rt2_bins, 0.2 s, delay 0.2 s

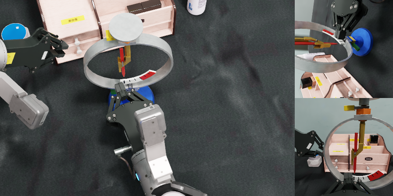R 493 56 118, 98 18 1, 18 -98 -2, 0. L 595 154 123, 35 -71 -61, -32 52 -79, 12. Camera 95 78 860, 44 -8 -89, -19 -98 0

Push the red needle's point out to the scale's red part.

0 136 128 128 126 128 128 255 128 128 128 128 128 128 212
